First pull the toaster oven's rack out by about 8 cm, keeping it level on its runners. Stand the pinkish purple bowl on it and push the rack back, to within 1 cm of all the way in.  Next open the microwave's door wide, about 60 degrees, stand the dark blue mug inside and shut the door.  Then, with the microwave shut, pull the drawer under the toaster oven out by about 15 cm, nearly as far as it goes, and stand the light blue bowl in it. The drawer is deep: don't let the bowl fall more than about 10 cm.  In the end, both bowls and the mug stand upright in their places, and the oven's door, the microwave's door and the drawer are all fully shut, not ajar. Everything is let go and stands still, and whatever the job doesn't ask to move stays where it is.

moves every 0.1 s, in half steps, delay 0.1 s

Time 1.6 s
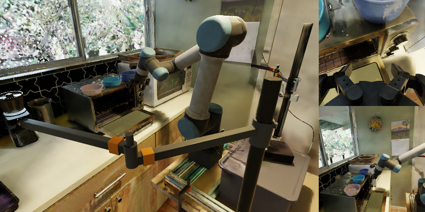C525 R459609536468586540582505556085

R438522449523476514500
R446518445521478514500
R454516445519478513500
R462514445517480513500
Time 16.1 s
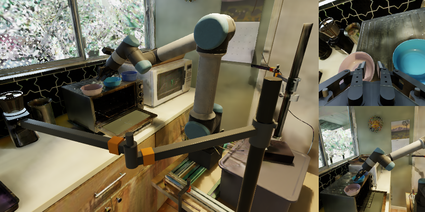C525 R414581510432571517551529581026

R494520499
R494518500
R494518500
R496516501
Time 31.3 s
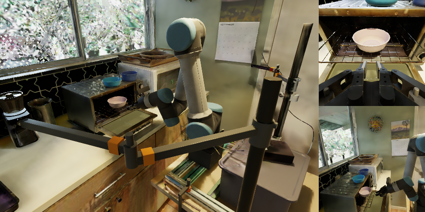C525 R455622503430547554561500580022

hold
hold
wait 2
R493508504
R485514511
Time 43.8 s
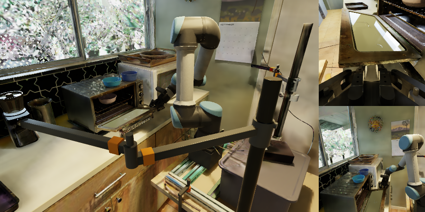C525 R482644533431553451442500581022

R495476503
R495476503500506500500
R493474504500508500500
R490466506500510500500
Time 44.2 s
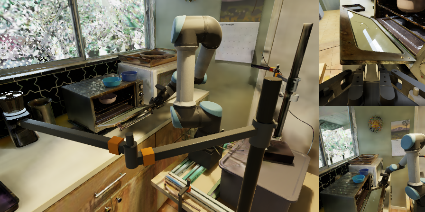C525 R481640533429553453445500584022

R495476505500508500500
R495476505502508500500
R493474504502508500500
R488468505502510500500
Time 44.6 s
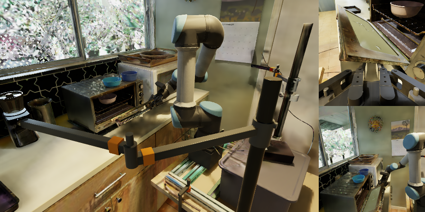C525 R479635534427553457450500586022

R493478502500506500500
R490480506500508500500
R488478507500508500500
R483470510500512500500
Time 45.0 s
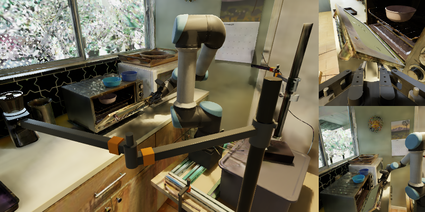C525 R478631535425553461454500589022

R488480505502506500500
R486480507502508500500
R483480508502508500500
R481472512500512500500
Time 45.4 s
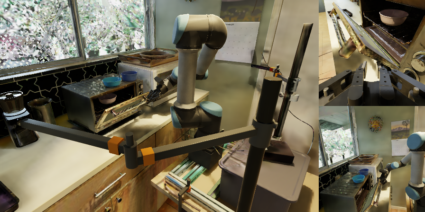C525 R475627537423553466459500591022

R486482507500506500500
R486482507500506500500
R483480508502508500500
R480474514502510500500
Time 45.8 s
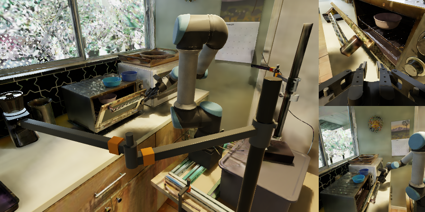C525 R473624539421553469464500593022

R485482509502508500500
R485484509
R483482510500506500500
R476478515500506500500
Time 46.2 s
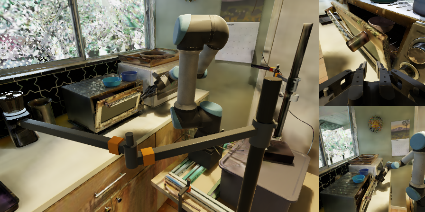C525 R470621541419553474469500595022

R483484510
R491492504
hold
hold
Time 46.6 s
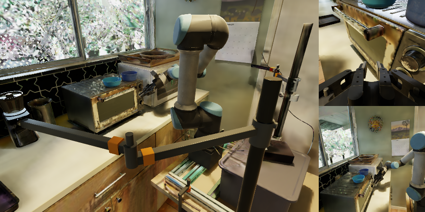C525 R468618542419553475471500596022

hold
R510492502502510500500
R519484507502520499500
R525480508500524498500
R523480508500524498500
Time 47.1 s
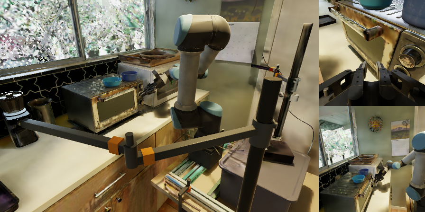C525 R469617543417553482478500598022

R525482506500524500500
R525482506500524500500
R525482508500524500500
R525482508500524498500
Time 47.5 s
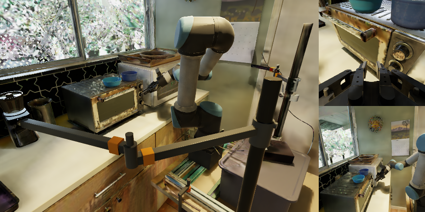C525 R474613544416554494493500600022

R527482509500524498500
R527484509500524500500
R527484509500524500500
R527484507500524500500
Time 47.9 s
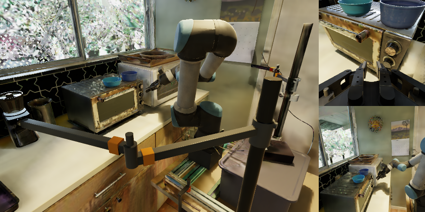C525 R478610545416554507508500600022

R517490504500514498500
R508496502500506498500
hold
hold
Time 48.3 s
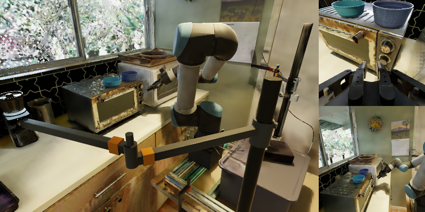C525 R481608546417555514516500599022

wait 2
R513504522500506498500
R547510574498524491500
R597518638498546483500
R642522682498564477500
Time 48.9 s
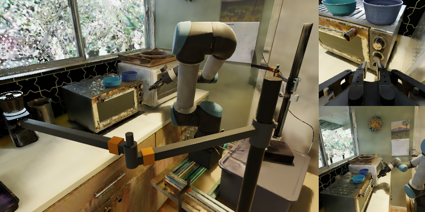C525 R486609554421558521525499597022

R667520688499570479500
R661514662500566484500
R619508608500546490500
R558504550499522496500
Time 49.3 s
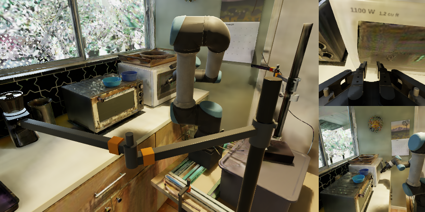C525 R514612585443566549561494579022

R516502512
hold
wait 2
R505502505500502500500
R515504522500510498500
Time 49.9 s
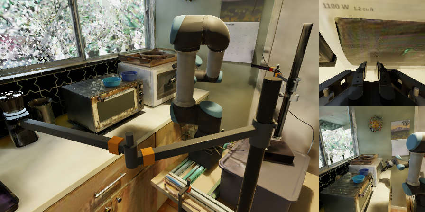C525 R518613589447567552566494575022

R532506545502518499500
R546508569503528497500
R559508585505536497500
R570510598506546500500
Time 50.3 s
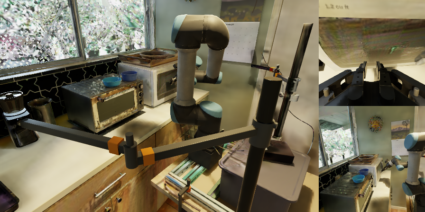C525 R525614598455567560575492566022

R577510604512550503500
R579508604515552506500
R578506598518552509500
R575506589521552514500
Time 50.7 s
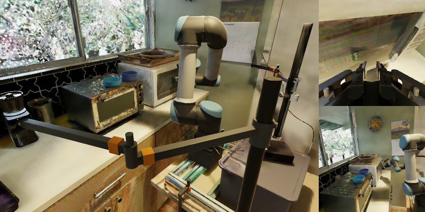C525 R539615617476561576592489538022

R570506575523548516500
R559506562523542516500
R548504547519534515500
R535504532516526512500
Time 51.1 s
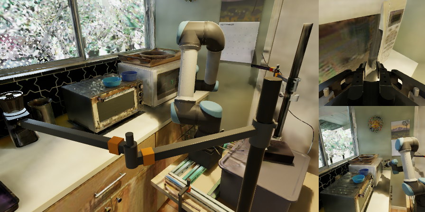C525 R552616631496548588600496507022

R520502517511516507500
R506502508505508503500
hold
hold
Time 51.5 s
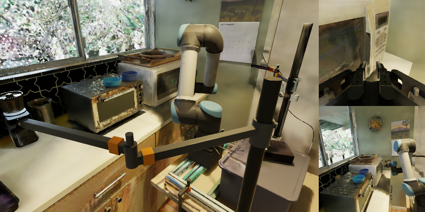C525 R556616634503542591600500497022

hold
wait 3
R500506510
R497510520504502499500
R498512526
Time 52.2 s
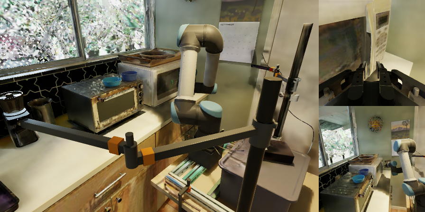C525 R556617635503542591600500497022

R496510524
R497508522502502500500
R497510520
R498510518504502501500
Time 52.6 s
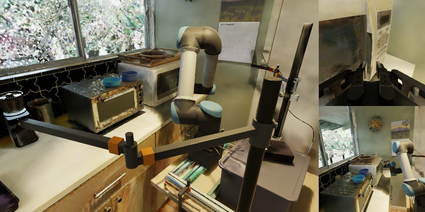C525 R555619640504540592600500496022

R499506512
R500504510
R501502511502502499500
R501504513
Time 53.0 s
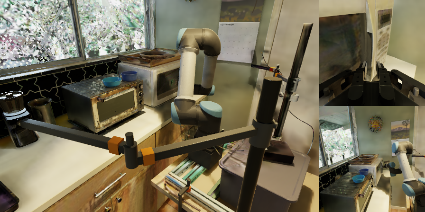C525 R555620642505538592600500495022

R501504513
R501504511
R500504508
R500504506
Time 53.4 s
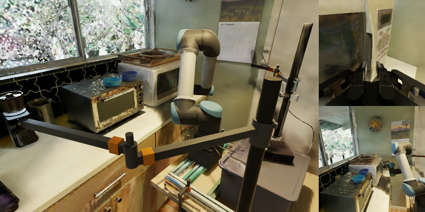C525 R555620644506537593600499494022

R502502507
R504502507
R504502507
R505502505
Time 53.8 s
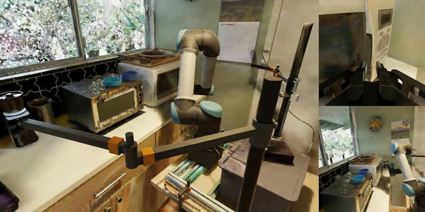C525 R555620646505537593600500494022

R505502505
R505502505
R505502505
R507502506
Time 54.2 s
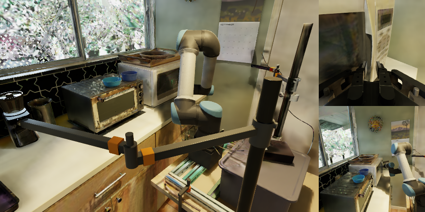C525 R556620646505537593600500494022

R507502504
R507502504
R507502504
R507502506
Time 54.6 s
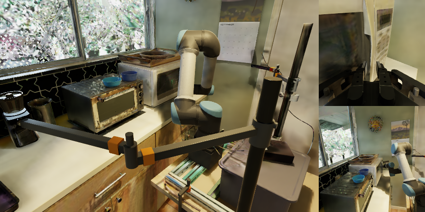C525 R556620647505537593600500494022

R507502506
R505502505
R505502503
R504502501
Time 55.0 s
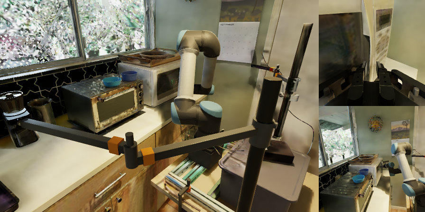C525 R557620648505537593600500494022

R504502499
R504502501
R502502500
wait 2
R503502497502502500492
R504502493502504500492
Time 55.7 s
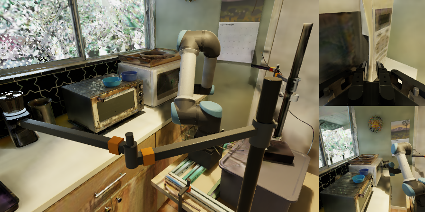C525 R557621648505537593600500494022

R507500489500504500493
R509500490
R511498488500504500500
R513498489
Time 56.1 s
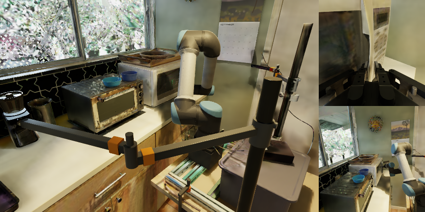C525 R558621647507537592600500493014

R516498487500506500500
R516496487500506500500
R516496487500508500500
R514496487500506500500
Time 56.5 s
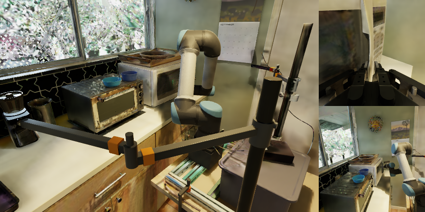C525 R560621645509538592599500490014

R514496487500506500500
R514494487
R513494489502506500500
R511494488502506500500
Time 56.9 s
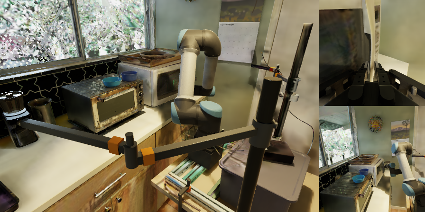C525 R562622643512538592599500487014

R509494488502506499500
R507494487
R510494486502506500500
R511494482502506500500
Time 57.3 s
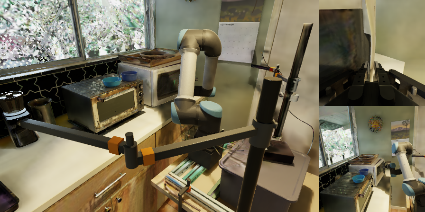C525 R564622640515538591599500483014

R514494477502508500500
R517494473500508500500
R519492472500510500500
R516492479500508500500
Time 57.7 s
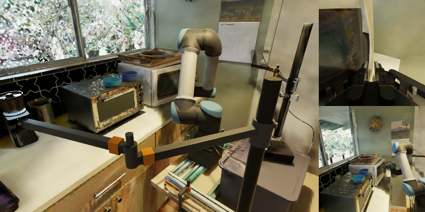C525 R567622636520538590598500479014

R513494481502508499500
R516494477502510500500
R519494472502510500500
R514494479502508500500
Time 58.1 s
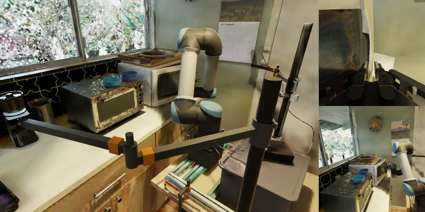C525 R570621632525538589596500473014

R514494479502508499500
R515494475500510500500
R516496469500510500500
R512496478500506500500
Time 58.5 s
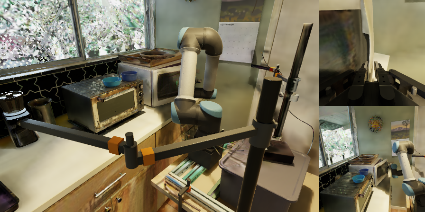C525 R572621628530538588595500468014

R512496478502506499500
R514494477502508500500
R516494469502512500500
R512494478500508500500
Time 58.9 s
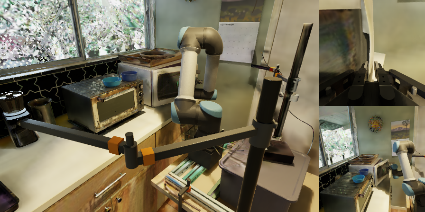C525 R575621624534538586593500464014

R512496476500508500500
R510494476502508500500
R514494468502510500500
R510494478502508499500
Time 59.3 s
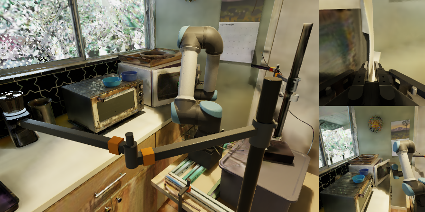C525 R577622619538538584591500459014

R510494476500508498500
R511494474502508500500
R512496468502510500500
R508496477502508500500
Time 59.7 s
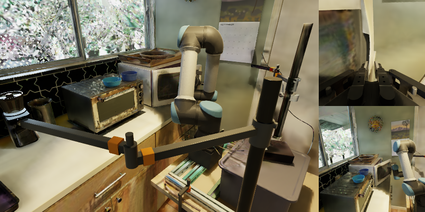C525 R579621615543538582589500454014

R508494477500508498500
R507496473500508500500
R508496467500510500500
R506496477502508500500
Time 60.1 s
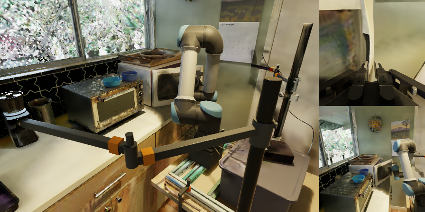C525 R581622610547538580586500449014

R504494476502506500500
R504494474502508500500
R506494467502510500500
R506494477502508499500
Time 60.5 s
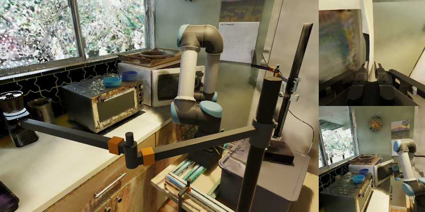C525 R582621605551538577583500445014

R504496474502506499500
R504496474500508500500
R504498466500510500500
R502496476500508500500
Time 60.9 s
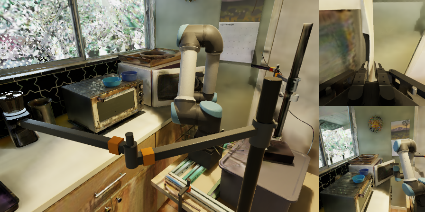C525 R584621600555538575580500441014

R502496476502506500500
R502496474502508500500
R504496466502510500500
R502496474500508498500
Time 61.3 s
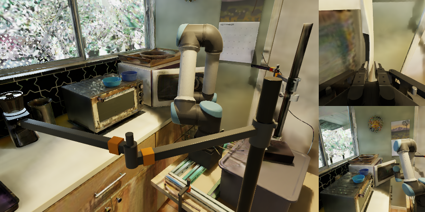C525 R584621595559538572577500437014

R502494476500506500500
R501496473502508500500
R502496468502510500500
R500496475502508499500
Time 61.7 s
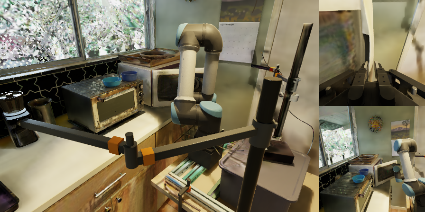C525 R585621590562538568574500433014

R500496475500506500500
R499496471500508500500
R501498465500510500500
R498496475502508499500
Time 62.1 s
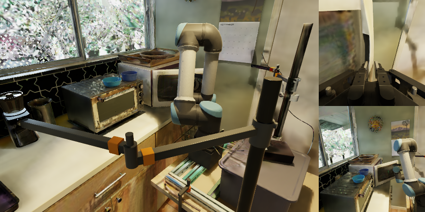C525 R586621585566538565570500429014

R498496475502506500500
R499498473502508500500
R498498467500510500500
R498498477500508500500
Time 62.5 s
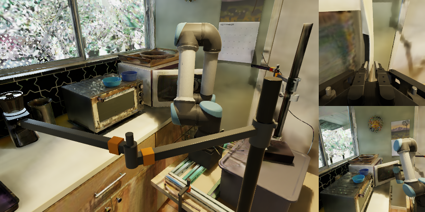C525 R586621580569537562566500425014

R498498475500506500500
R497498472502508500500
R496496466502510500500
R496496474500506500500
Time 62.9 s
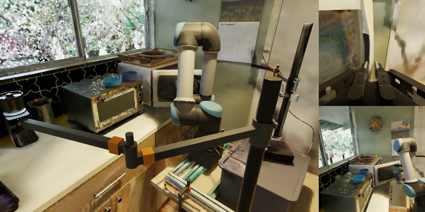C525 R586621575572538558562500422014

R498496475500506500500
R497498472500508498500
R496496466502510499500
R496498474500508500500
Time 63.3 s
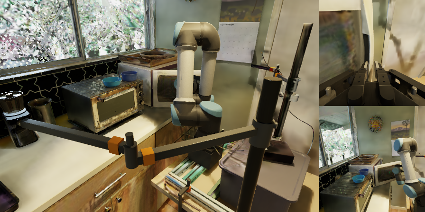C525 R585621570575537554558500419014

R496498476500506500500
R494498476502508500500
R493496471502508500500
R494496474502508500500
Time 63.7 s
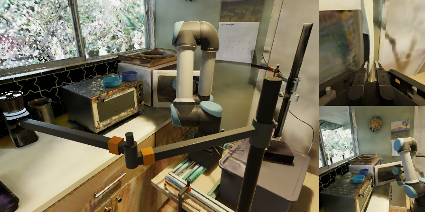C525 R585621566578537550554500416014

R496496476
R495498478500506500500
R495498480
R494498482502506500500
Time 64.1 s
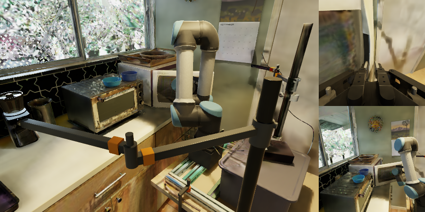C525 R584621561580538547551500414014

R496498484502504499500
R495496486502506499500
R497498489
R497498489
